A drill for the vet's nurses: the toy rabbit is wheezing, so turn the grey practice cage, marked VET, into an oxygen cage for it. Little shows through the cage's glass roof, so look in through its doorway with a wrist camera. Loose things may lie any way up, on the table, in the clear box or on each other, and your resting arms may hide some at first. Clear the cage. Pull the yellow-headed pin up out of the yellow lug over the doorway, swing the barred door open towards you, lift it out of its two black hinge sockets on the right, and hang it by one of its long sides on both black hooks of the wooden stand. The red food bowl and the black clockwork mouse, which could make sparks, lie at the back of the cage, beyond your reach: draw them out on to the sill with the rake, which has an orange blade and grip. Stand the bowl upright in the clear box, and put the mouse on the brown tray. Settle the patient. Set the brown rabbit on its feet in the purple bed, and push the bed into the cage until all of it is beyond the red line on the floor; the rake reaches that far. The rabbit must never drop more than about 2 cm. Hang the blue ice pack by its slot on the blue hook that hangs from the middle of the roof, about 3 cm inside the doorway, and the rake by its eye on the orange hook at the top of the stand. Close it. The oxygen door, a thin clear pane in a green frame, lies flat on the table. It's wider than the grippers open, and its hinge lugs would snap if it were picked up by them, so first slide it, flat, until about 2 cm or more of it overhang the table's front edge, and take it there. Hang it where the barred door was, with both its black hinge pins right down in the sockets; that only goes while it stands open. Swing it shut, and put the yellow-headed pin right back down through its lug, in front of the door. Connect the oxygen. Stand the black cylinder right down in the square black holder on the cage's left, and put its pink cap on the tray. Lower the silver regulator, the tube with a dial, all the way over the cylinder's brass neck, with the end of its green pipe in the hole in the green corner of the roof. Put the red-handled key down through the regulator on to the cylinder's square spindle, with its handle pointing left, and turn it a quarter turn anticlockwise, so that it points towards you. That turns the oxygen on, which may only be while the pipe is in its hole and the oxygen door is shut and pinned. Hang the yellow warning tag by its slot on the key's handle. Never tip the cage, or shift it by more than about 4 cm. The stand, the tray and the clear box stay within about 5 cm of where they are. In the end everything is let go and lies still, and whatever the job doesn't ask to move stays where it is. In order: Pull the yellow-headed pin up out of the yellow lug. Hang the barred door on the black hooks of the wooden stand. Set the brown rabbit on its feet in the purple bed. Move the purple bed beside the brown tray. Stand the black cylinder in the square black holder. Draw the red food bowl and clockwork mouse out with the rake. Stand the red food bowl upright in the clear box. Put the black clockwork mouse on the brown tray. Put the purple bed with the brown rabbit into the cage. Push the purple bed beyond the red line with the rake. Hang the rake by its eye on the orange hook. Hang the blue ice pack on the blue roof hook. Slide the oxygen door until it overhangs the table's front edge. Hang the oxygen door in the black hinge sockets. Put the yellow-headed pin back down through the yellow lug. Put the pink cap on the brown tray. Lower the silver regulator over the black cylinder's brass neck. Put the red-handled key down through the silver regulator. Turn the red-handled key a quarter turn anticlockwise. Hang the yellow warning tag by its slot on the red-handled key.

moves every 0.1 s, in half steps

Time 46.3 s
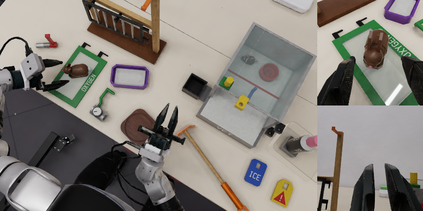C576 R510660289530440574591494459015e516691213 L434701323580550535540501408057e406664263

L490502499
L493502500
L494500502
L494500502
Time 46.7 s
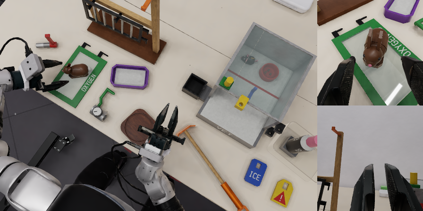C576 R510660289530440574591494459015e516691213 L434701323579550535540501408057e406664263

L493500500
L493500500
L494500502
L494500502
